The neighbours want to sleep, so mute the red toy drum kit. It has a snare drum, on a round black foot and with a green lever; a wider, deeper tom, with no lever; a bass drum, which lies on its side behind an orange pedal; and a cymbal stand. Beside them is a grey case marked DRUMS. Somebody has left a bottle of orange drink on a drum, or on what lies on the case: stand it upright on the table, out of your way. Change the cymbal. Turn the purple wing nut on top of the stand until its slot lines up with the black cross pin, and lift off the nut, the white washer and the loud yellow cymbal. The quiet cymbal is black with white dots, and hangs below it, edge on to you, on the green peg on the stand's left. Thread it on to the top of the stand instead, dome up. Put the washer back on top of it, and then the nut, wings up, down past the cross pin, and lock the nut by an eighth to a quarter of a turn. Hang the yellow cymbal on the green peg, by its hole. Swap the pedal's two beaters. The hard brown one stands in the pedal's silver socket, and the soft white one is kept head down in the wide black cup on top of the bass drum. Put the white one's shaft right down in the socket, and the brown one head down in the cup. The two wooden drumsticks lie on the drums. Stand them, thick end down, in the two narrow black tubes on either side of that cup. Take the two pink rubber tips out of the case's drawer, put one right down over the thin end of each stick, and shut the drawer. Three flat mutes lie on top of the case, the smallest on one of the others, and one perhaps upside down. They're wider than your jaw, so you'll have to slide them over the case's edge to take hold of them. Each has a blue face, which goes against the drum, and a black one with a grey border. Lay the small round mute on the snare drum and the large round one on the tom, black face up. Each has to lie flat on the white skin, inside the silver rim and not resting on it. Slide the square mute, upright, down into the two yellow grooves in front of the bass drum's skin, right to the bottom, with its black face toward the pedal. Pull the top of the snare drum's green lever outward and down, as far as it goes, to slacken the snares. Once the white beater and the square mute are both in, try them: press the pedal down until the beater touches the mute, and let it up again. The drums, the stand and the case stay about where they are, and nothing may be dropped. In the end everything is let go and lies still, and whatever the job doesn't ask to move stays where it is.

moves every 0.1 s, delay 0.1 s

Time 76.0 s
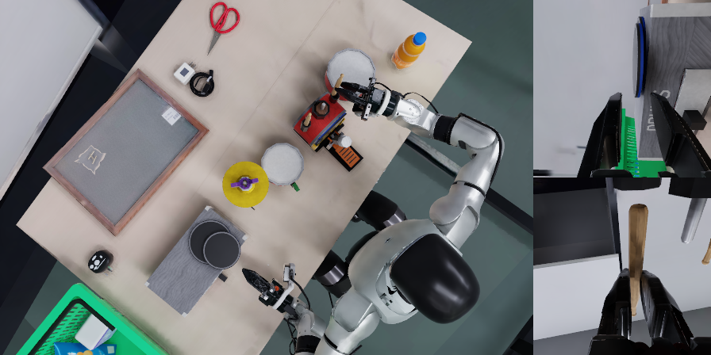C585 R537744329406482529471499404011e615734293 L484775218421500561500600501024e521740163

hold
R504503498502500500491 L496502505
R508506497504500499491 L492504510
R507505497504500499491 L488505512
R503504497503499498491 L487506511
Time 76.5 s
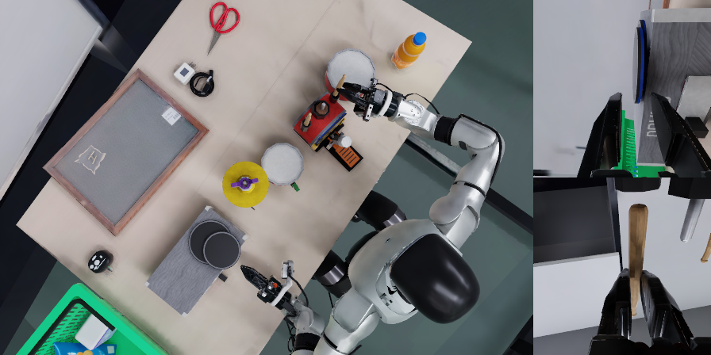C585 R539745329406481529470500404011e615734293 L482775221421499561500600502024e521742164

R501502498 L486504510
R500503499 L486503509
R500506499 L491503504
R500509499 L495503500
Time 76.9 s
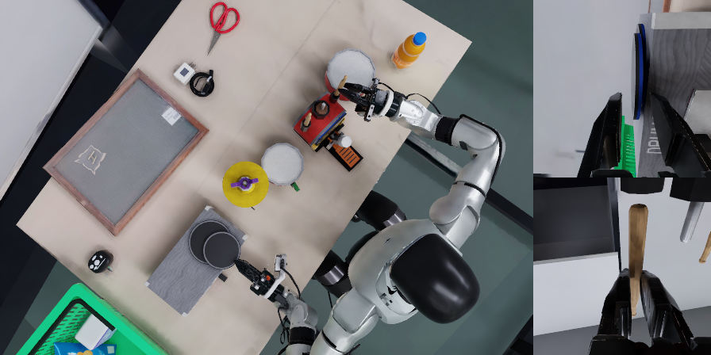C585 R539745328406481529470502405011e615734293 L478776225421499561500600502024e519744166

R500512499 L498502499
R500513499 L498501499
R499515499 L498501499499499500476
R499519499 L498501499499500500476
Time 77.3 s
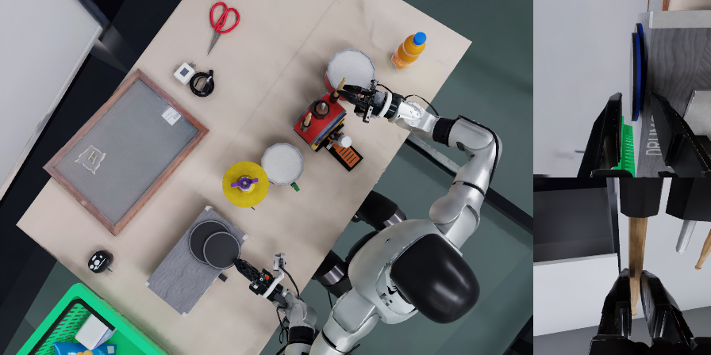C585 R539748328406480528471502404011e614736293 L478776225421500561501600501018e518744167

R500522499 L498500500499500500488
R500521499e490511501 L498500500499500500495
R501514500e492505502 L503491499499500500495
R501508500 L508482498500501500495
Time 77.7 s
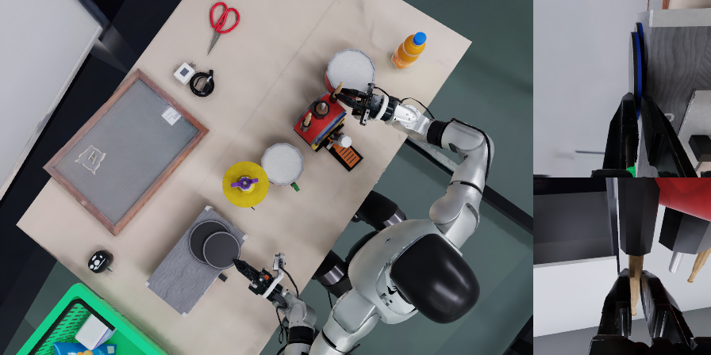C585 R539754328406481528471503404011e612740293 L477776225421500561500600501006e518744167

R500506499 L528477511502511500495
R500503499 L544475525505521500495
R500503499 L555479537505530500495
R500503499 L558484541505534498495
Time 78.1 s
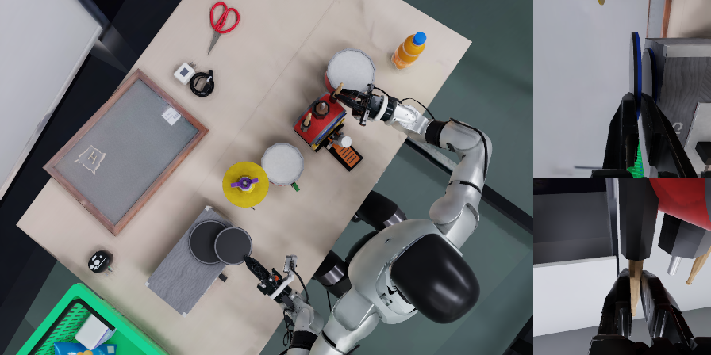C585 R539755328406481528471504404011e611740293 L487770229431501572502600500006e517738166

R500503500 L554490547504535498495e494503506
R500503500 L551495551502536498495e494512508
R500503500 L541500557499532499495
R500502499 L532506560495529500495
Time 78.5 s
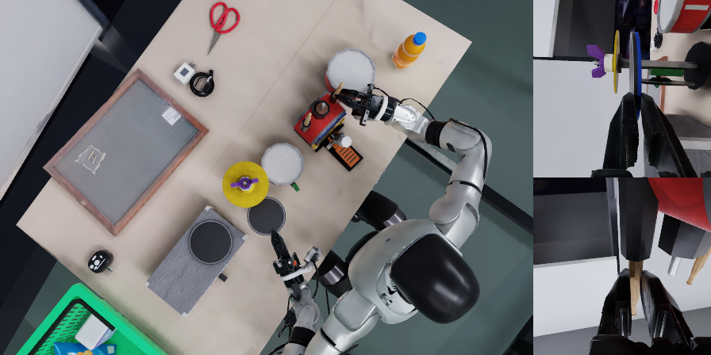C585 R539755328406481528471503404011e611740293 L503767246465499594505600503006e514740169

L520512561491521501495
L511517560487515501495
L503517549487508501495
L498516538488504502495
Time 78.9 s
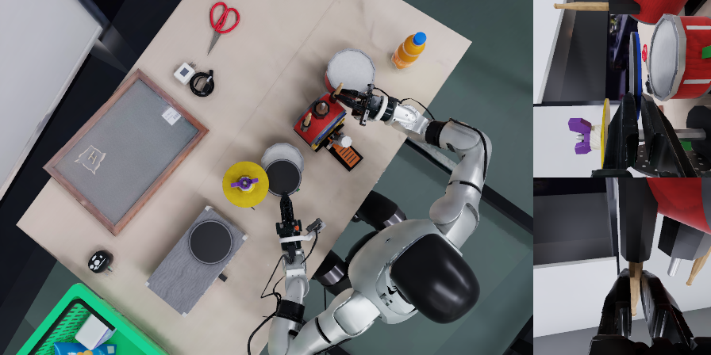C585 R539755328406481528471503404011e611740293 L509769269489508599504600492006e509750180

L497510520492501501495
L499503509497500501495
L500499502
L500495502
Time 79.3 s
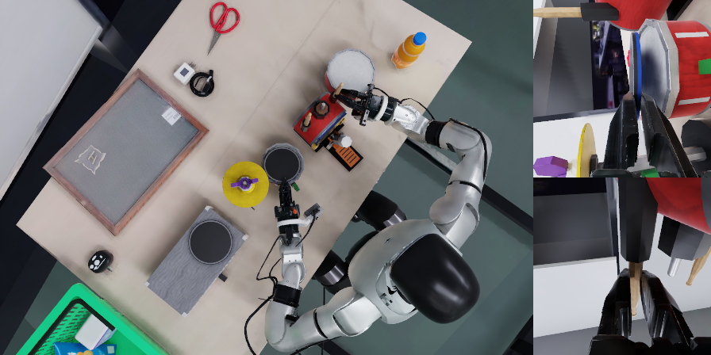C585 R539755328406481528471503404011e611741293 L509774276491518598503598482006e507754187

L500494502
L500494502
L500494502
L500495502
L500496502
L500497501
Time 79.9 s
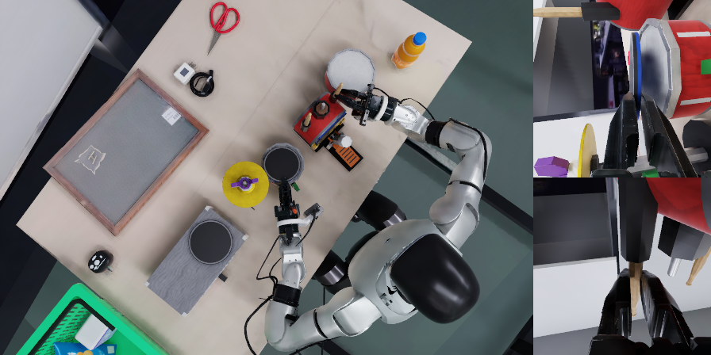C585 R539755328406481528471503404011e611741293 L509773276491518598503598483006e507754187

L500498501
hold
hold
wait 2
R500500500500500500516 L501503501500502500495
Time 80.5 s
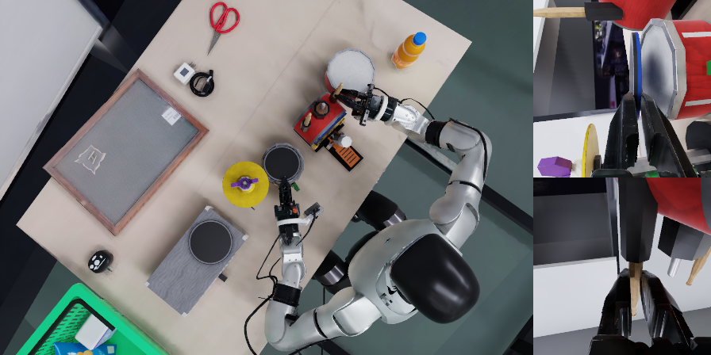C585 R539755328406481528471503404011e611741293 L509773276491517598502599483006e507754187

R500500500500500500516 L501506502500504499495
R510501497500501501512 L500510501500504499495
R519498495 L500513500
R525500487487506506475 L500510499
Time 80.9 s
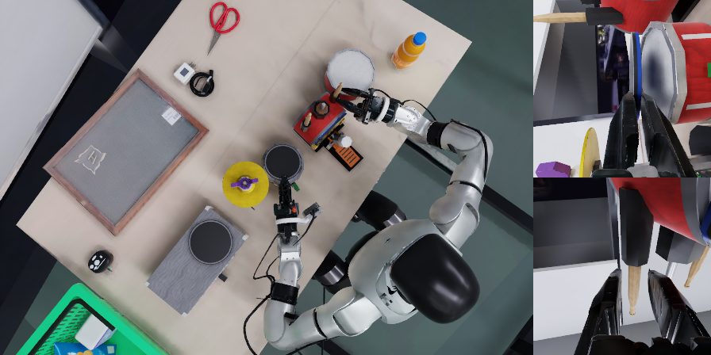C585 R542758328406483529470502405025e613740292 L509774277494515599501599485006e507754188

R524501482474510509475 L500507499
R517503480460515512489 L499503499497500499514
R511505483454517513500 L499502500496500499510
R507510484451517513500 L500501500495500499507
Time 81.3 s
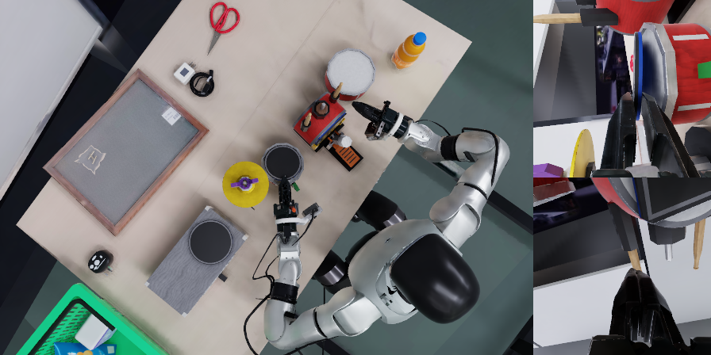C585 R550760323411487543460477411000e620738290 L509775277495515599501599485007e507754188

R507514486451517512500 L499500499494500499500
R506516487450516511500 L498501499491499499500
R506517488450516510500 L498502499489499498500
R504520487449515509500 L499503499487499498500
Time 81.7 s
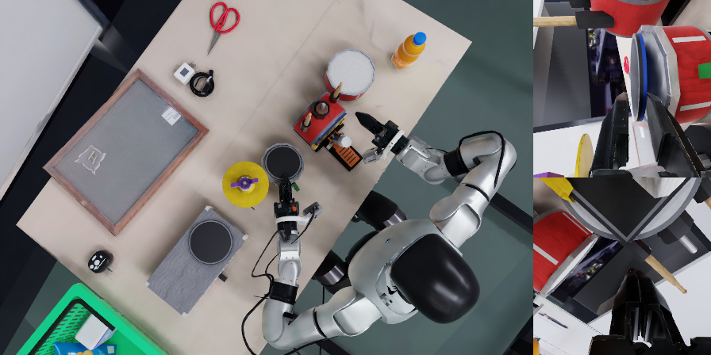C585 R553766317423509563451428451000e623736288 L509774277496522597501598478015e506753189

R503523486449515509500 L498504498486499498500
R501523485449515509500 L498505497486499498500
R499523484449515509500 L498505495486499498500
R496520483449515509500 L499503490489499498500
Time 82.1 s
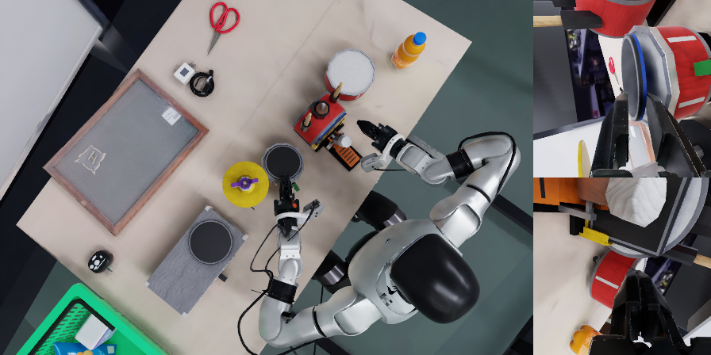C585 R556775313434543562454412512000e624734288 L509775277496536593502593464015e504750190

R495519482449515509500e504514494 L499501485492499499500
R493517480450516510500e501521493 L499496481496499499500
R493515481451517510500 L500492479
R492513480452517510500 L500494486
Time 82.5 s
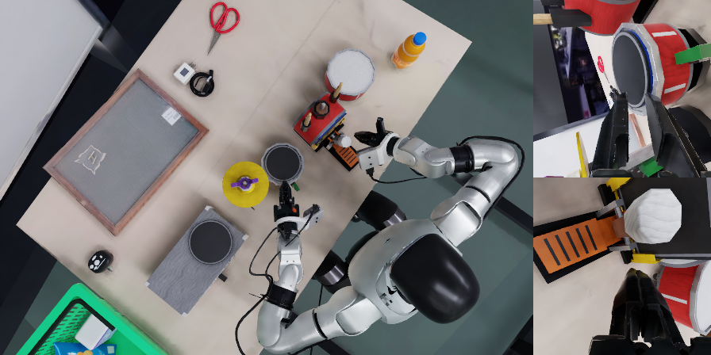C585 R555784305440572536473440575000e625739285 L509774272496545589503589455015e503746187

R492514477451518509500 L501496495
R494511480459515507500
R495508482466512506500 L498502498
R496503490482506504500 L498503498
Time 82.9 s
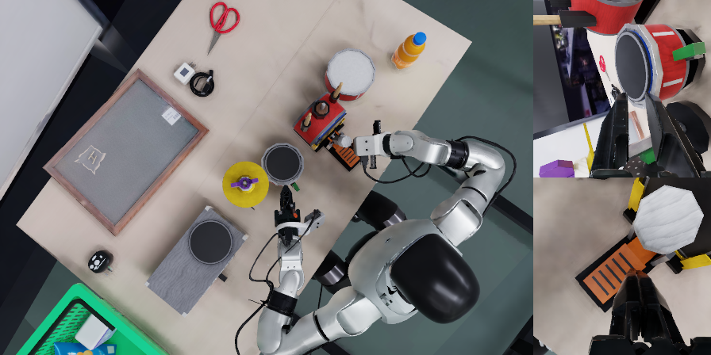C585 R553788298438578509493483598000e623747283 L510772270496545589503589455015e503744185

R498500494492503502500 L498503498
R499498497 L498503499
R498498497 L498502499
R497498497 L498502499
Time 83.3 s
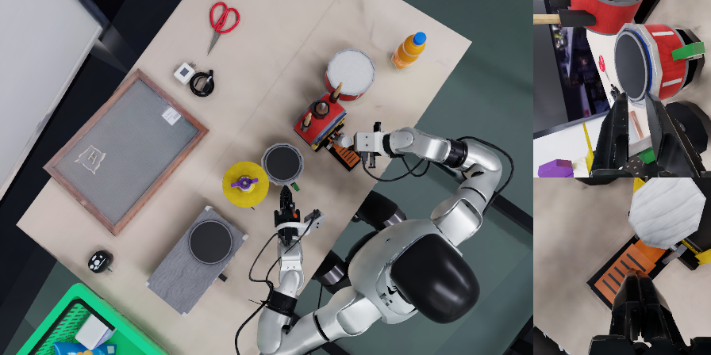C585 R553789297437577502500498600000e622749283 L510772270496545589504589455015e503744185

R497498497
R498498498
R498498499
R499499499
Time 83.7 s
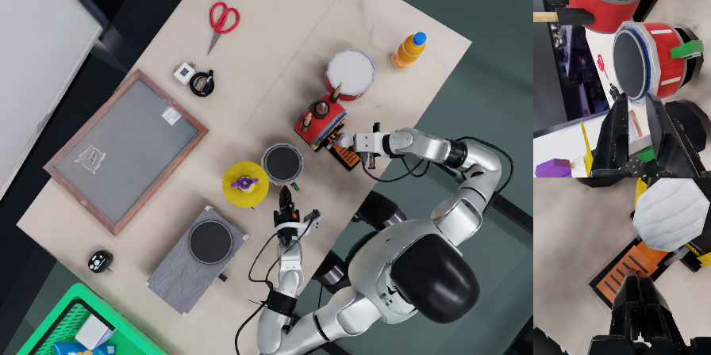C585 R552789296436577501500498600000e622749283 L509773269496545589504589455015e503744185

R499499500
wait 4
R500501500500500505500 L504502499497501494485
R501502500500500509500 L509504498495501487485
R500503502501500512500 L515507496491501478500
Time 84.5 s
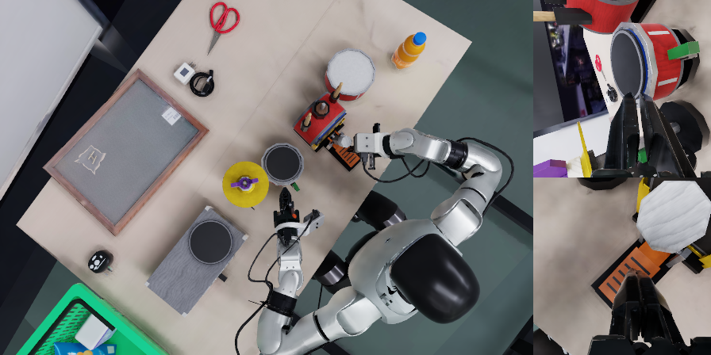C585 R552789295434575500500500600000e623749281 L510774269498548588508588453002e503744185

R499502505503500514500 L519508494489500472500
R499500504503500510500 L518507495490501474500
R499499503503500505500 L516505496492501478500
R499498502 L510503498496501487500
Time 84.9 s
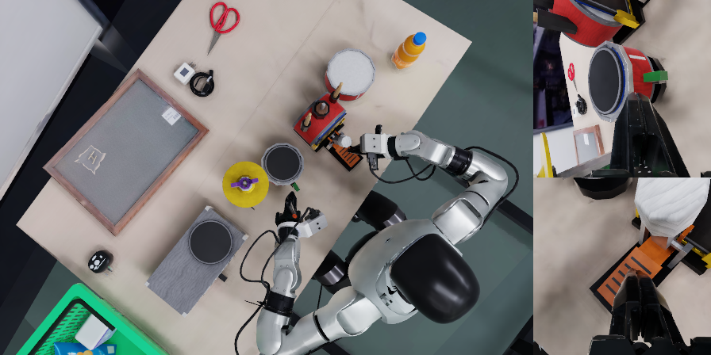C585 R552790296424565501501499600000e627751276 L515777267513557581531575442000e503743185

L505500500499500493500
L503499501
L502499502
L502499502
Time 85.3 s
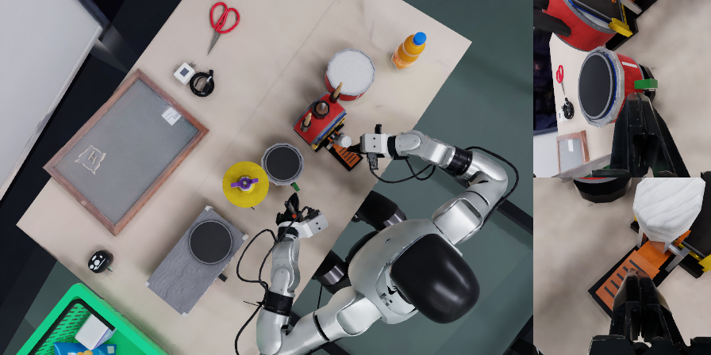C585 R552789296424565501501498600000e627751276 L517777266518558580537571440000e503743185

L502499501
hold
hold
R497507500 L501506506
R493513500 L502513511
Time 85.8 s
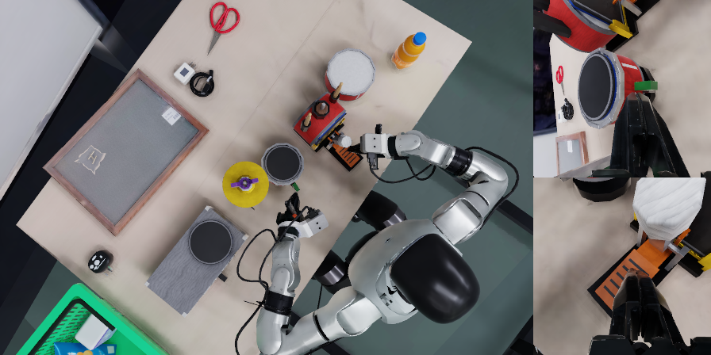C585 R552790296424565502501498600000e627751276 L517777266518557580538571440000e503744185

R494516499499499499500 L502519510
R497515499 L502520506
R499513499 L503516499
R499511499 L504511494
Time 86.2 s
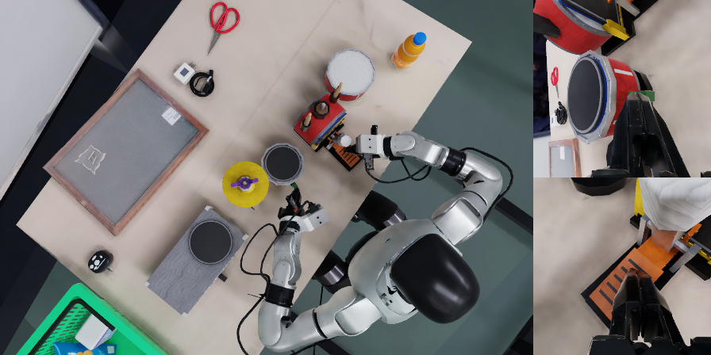C585 R550794296424565501500498600000e625753276 L519782269519557580540570441000e503749188

R500508499 L505511491
R502507499 L505514490
R503507498 L503514491
R503507498499501497500 L502514492
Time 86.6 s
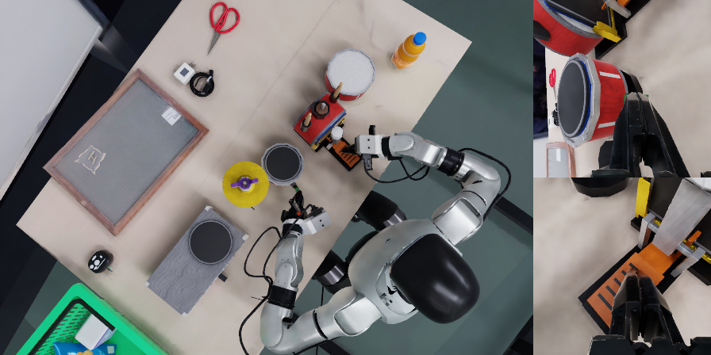C585 R549795296423563501499497600000e624754276 L521786268519556580539571441000e505750187

R503507498499501497500 L502515494
R503506498498501497500 L501516495
R503506498498501498500 L501511497
R503506498 L500506498
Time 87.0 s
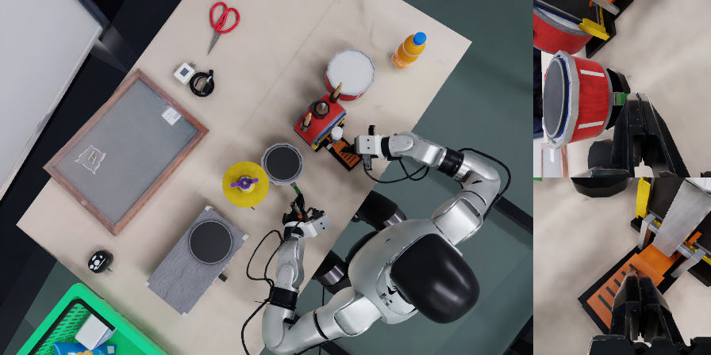C585 R549795296423563501499497600000e624754276 L522790266519557580539571441000e506751186

R503506498 L498505498
R504506498498501497500 L498504498
R504506498498501497500 L498504498
R504506498498500497500 L498504498
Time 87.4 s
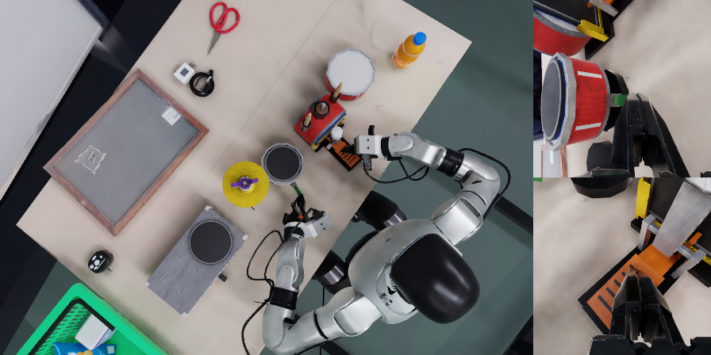C585 R549795296423563501499497600000e624755276 L522790266520556580538571441000e506751186

R504506498 L499503498
R504506498 L499502499
R504505498 L499502499
R504505498 L499501500
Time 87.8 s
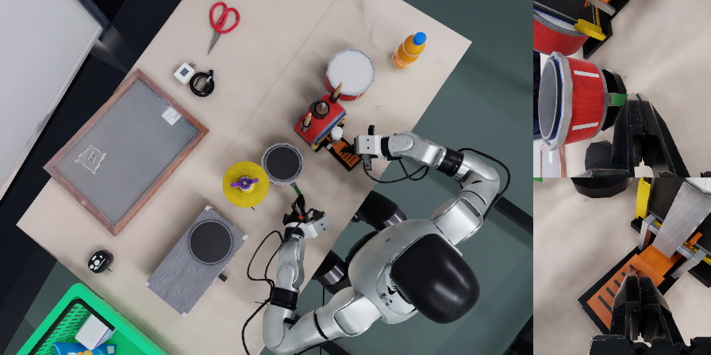C585 R549795296423563501499497600000e624754276 L522791266519557580538571440000e506750185

R504505498
R504505498
R504505498
R504505498
R504505498
R504501498 L499495492
R504496498 L499490483
R508490499 L486479476489498505528
R510484499 L479468477480497508528
R511479499 L465465478475489512520
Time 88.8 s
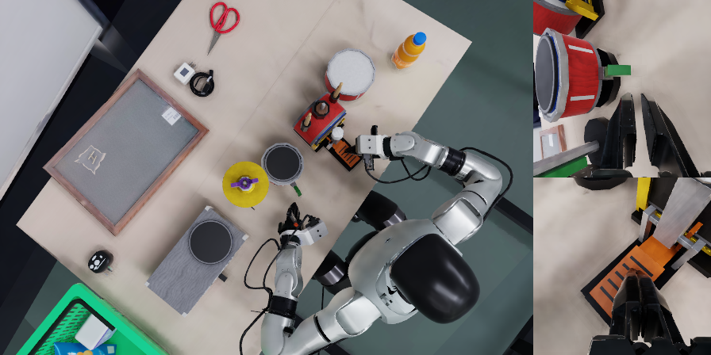C585 R552794296426567501500498600000e625753276 L516788259511566574536567435016e504744182

R510476500 L459467479474482513500
R505482500501500503500 L454470479479475512500
R499488501501500503500 L449473478484471512500
R496493501501499503500 L446480476489468510500
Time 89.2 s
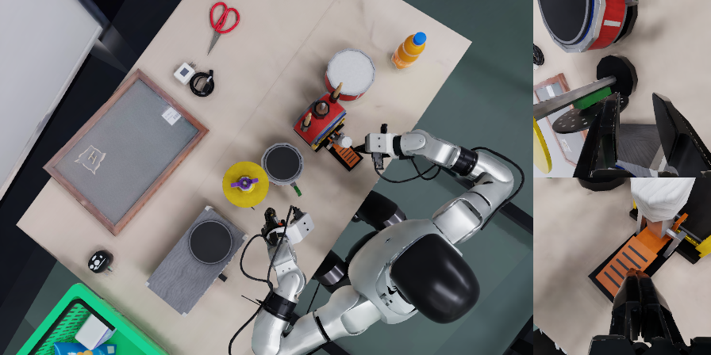C585 R556789296426567502501498600000e629749275 L499776252484584552543553427027e499734187

R497495500 L442480480494467510500
R497495501 L438486481498468507500
R497495501 L436488484501470506500
R498496500 L435493487503474504500
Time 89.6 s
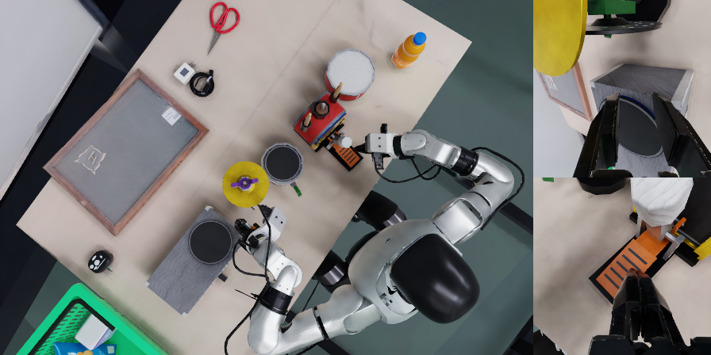C585 R556789296425566502500498600000e629749275 L480770245459585533564553444027e498731191

R498497500 L433493491505476504500
R499498500 L444495495505483503500
L455497497504488502500
L473495500503495502500
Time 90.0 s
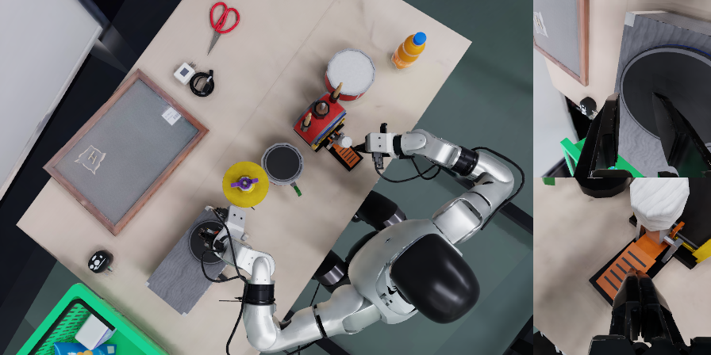C585 R555788296425566502500498600000e629749275 L459771240448583521576556466027e497732192

L487494503
L496493504
L498493506502502501500
L498493506502502501500
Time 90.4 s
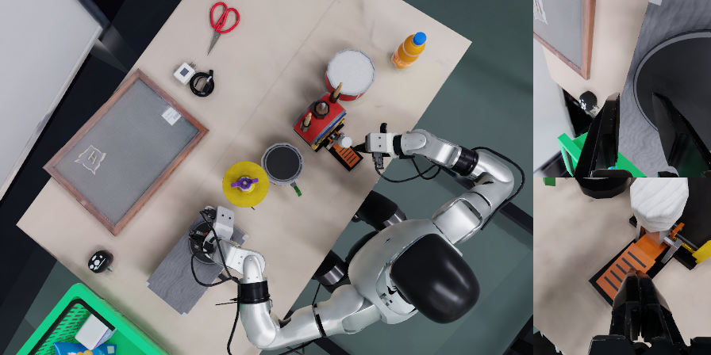C585 R555788296424566502500497600000e629749275 L455771240447583520577557470027e497732194

L499493505502502501500
L500496503
L500497502e500504500
hold
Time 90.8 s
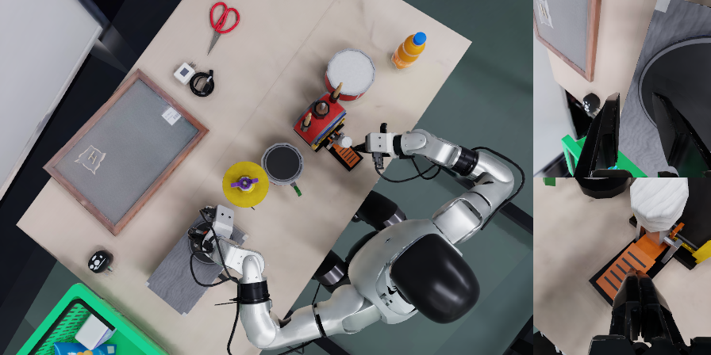C585 R555788296424566502500497600000e629749275 L455770241447582522576557470027e497732194

L498498500
hold
hold
hold
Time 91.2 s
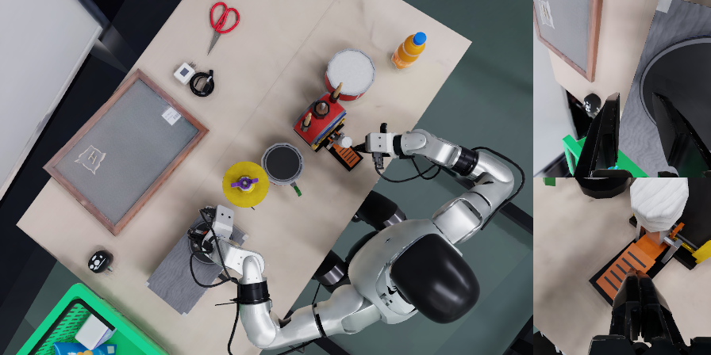C585 R555788296424566502500497600000e629749275 L454769241447582522576558470027e497733194

hold
hold
L494503504
L489505507499500498500
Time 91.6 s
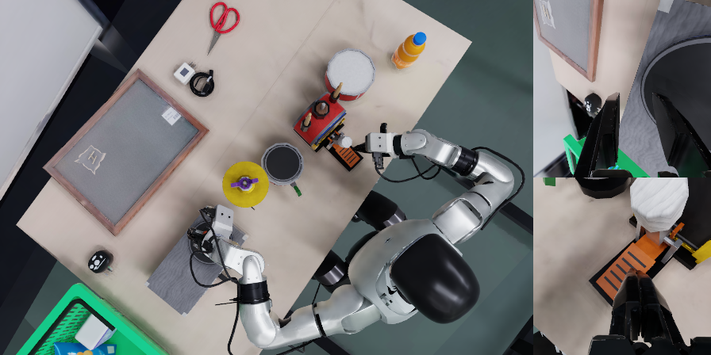C585 R555788296424566502500497600000e629749275 L454769241447582522576558470027e497733194

L481506511498500497500
L478508511497499497500
L483514507497499498500
L489519501
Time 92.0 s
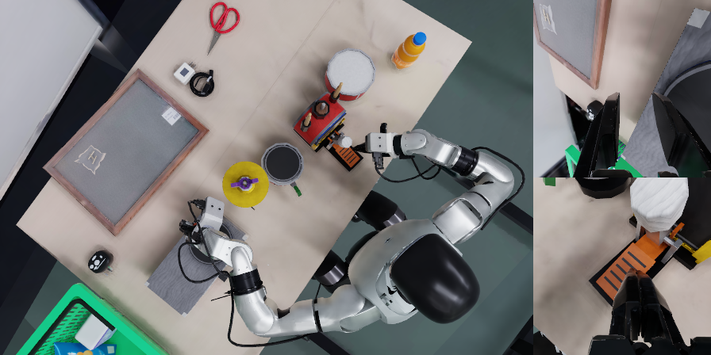C585 R555788296424566502500497600000e629749275 L448771246449583522577555469027e496734200

L494513499
L498506499
L504502497
L509501494
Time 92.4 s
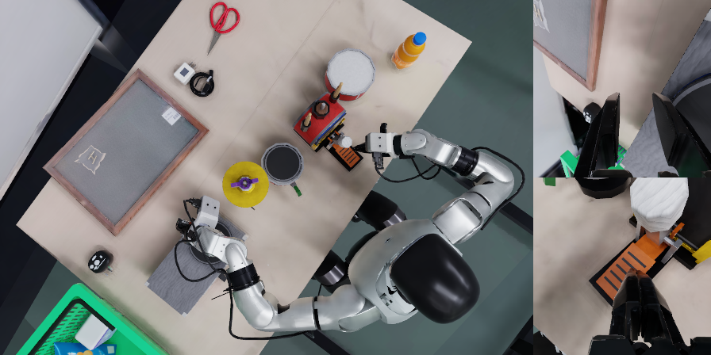C585 R555788296425566502500497600000e629749275 L446775246449584520578555469027e496736202

L513500492
L515501490
L517502490
L518503490
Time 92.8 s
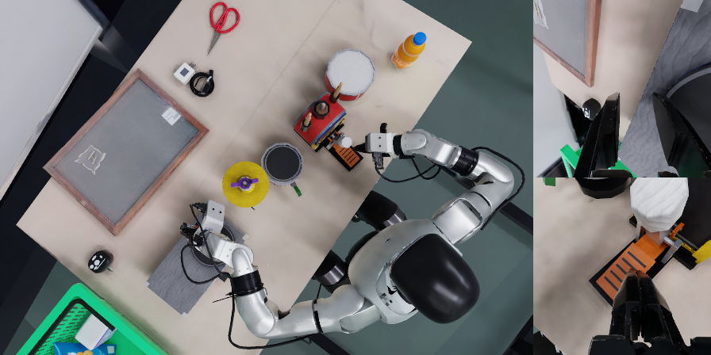C585 R555788296424566502500497600000e629749275 L449774243447583520576556469027e496736198

L518503490
L518503490500500497500
L514504493500500497500
L509504497500500497500
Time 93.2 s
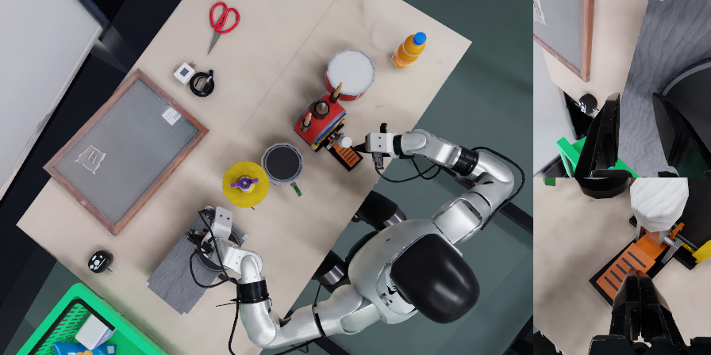C585 R555788296424566502500497600000e629749275 L454774239447582521576557469027e497735193

L505504499500500497500
L504504499499501497500
L503498500499501497500
L501491500
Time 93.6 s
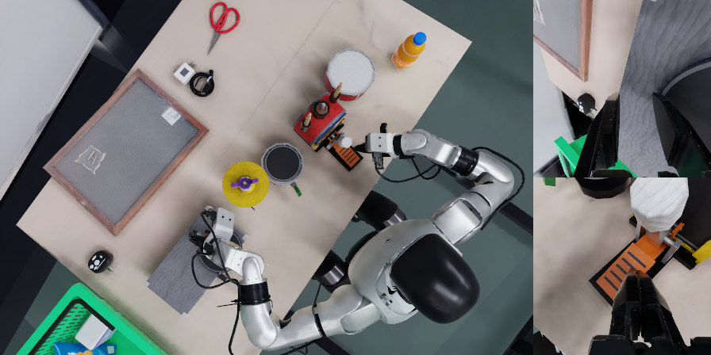C585 R555788296424566502500497600000e629749275 L455774239448583521577556469027e497735193

L498485502
L495481502
L495487500
L497495498
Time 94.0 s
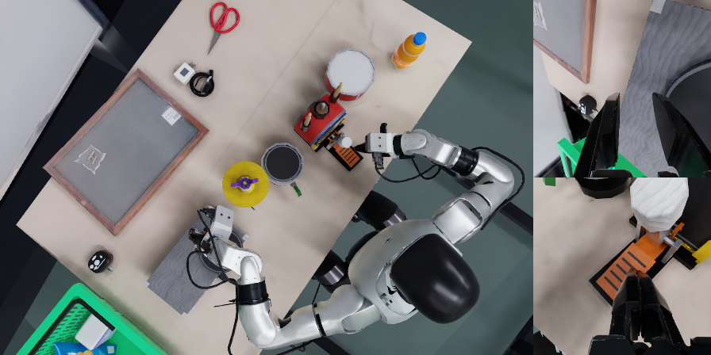C585 R555788296425566502500497600000e629749275 L455769241451584522578554468027e497732193

L500498494502497506500
L503497491505495512500
L507493487509493519500
L509487486512493524500
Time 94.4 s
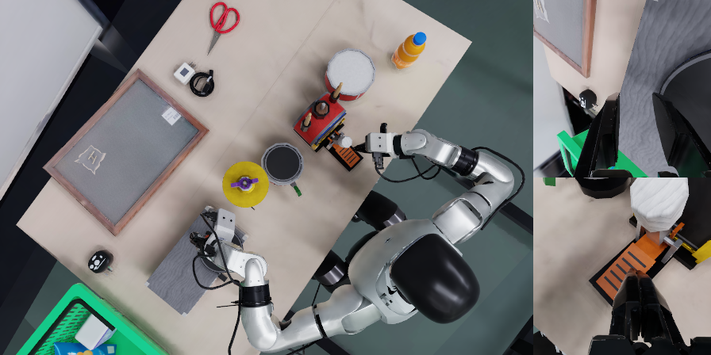C585 R555788296425566502500498600000e629749275 L456770238445581521576559472027e498734191

L510483483513494526500
L509478483513496526500
L509478484513499523500
L509477484512501522500
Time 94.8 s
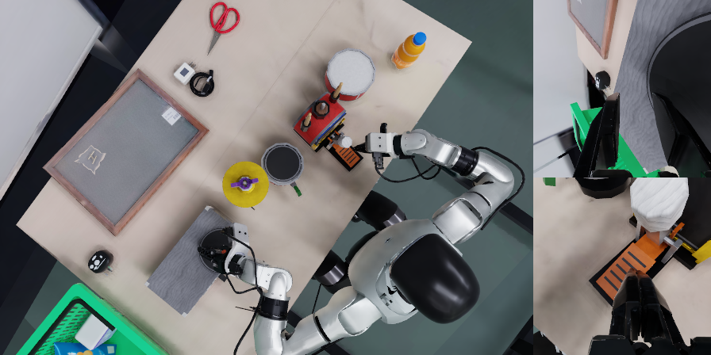C585 R555788296425566502500498600000e629749275 L460769230425561524559579485027e503740182

L510478485511503521500
L510477487511505521500
L513479487510507521500e543518467
L514480487510508521500e551515467
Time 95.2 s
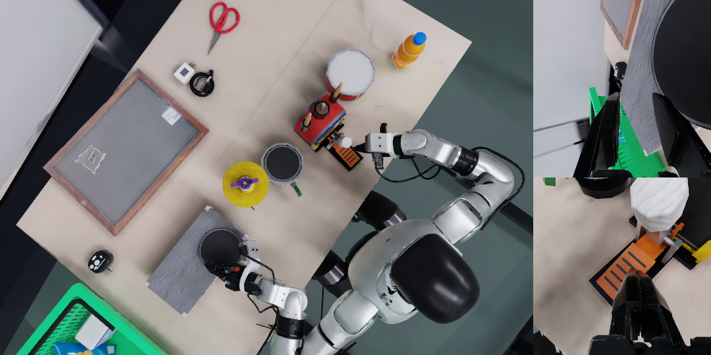C585 R555788296425566502500498600000e629749275 L464767222414542530542591493027e514744171

L520482487509511524500
L526489487509515525500
L536509494507519523500
L544526502506522520500
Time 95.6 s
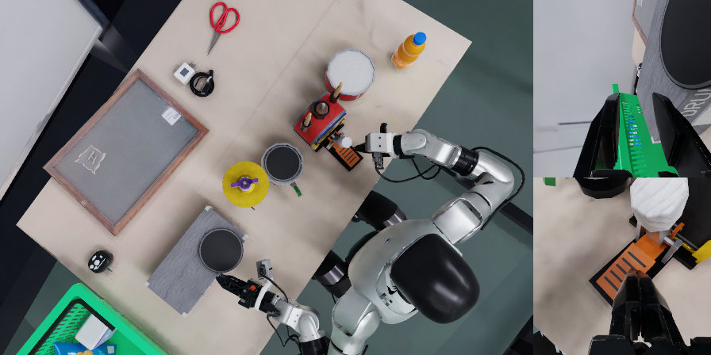C585 R555788296425566502500498600000e629749275 L470764215410520540521598498027e532747161

L542535510503519513500
L537538511501515506500
L523524508500508502500
L514514503499504499500
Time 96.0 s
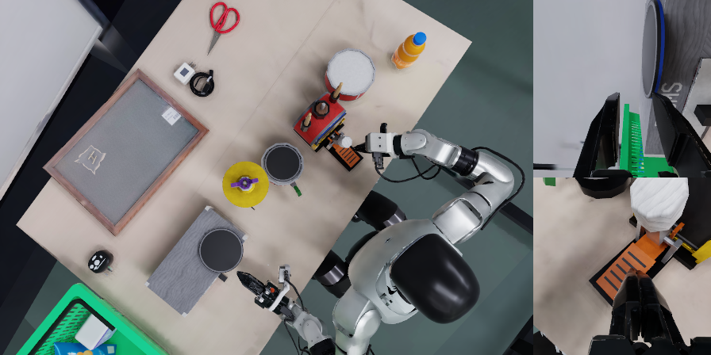C585 R555788296425566502500498600000e629749275 L481773217419498558499600501027e541748160

L509506500
L507504500
L506504500
L506504500
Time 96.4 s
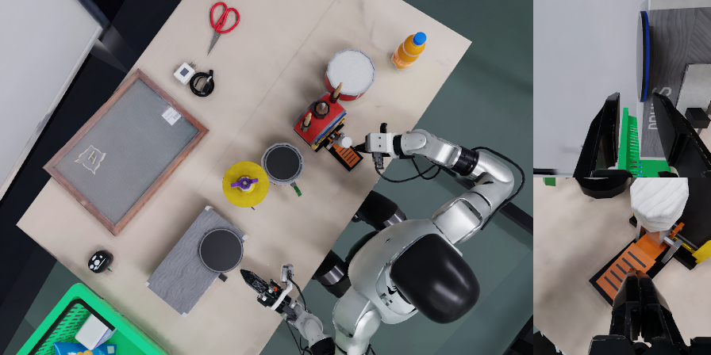C585 R555788296425566502500498600000e629749275 L483775218421498561497600500027e541749160

L505503500
L503501500
hold
hold
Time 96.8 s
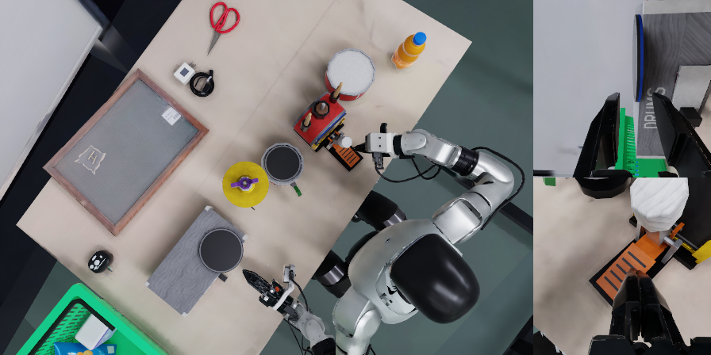C585 R555788296425566502500498600000e629749275 L484776218421499561499600500027e541749160

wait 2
R502491499508497504526 L494503507
R504481498516493508526 L487506515500500498500
R502467496531487513518 L482506517
R498456496541483516500 L481506513
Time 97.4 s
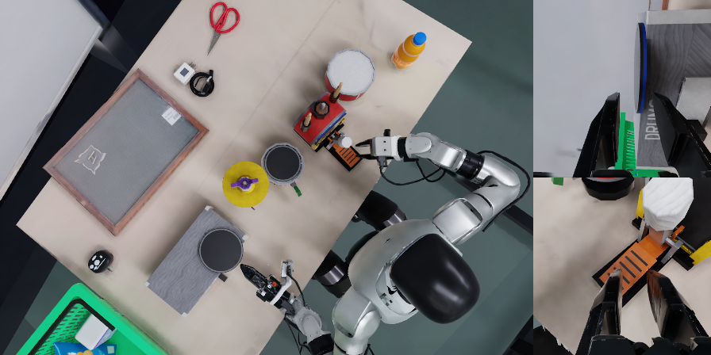C585 R557786295422563503498492600024e632747273 L482776221422498562499600502027e540751161

R491451492548481517500 L487505506
R487452490550482516500 L493504501
R480455486550482515500 L497502499
R477460484549483513500 L498501500
